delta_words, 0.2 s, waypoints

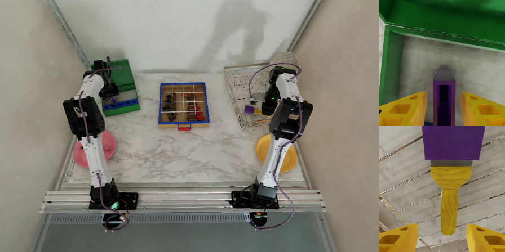R 418 770 554, 9 100 -3, 29 0 96, 43. L -420 792 656, -17 93 34, 90 0 43, 30. Camera 854, 2 86 51, 100 -2 0

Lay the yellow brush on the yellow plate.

R right 7 down 29 away 11 cw 1 tipright 1 open 1 L tipaway 0 open 1
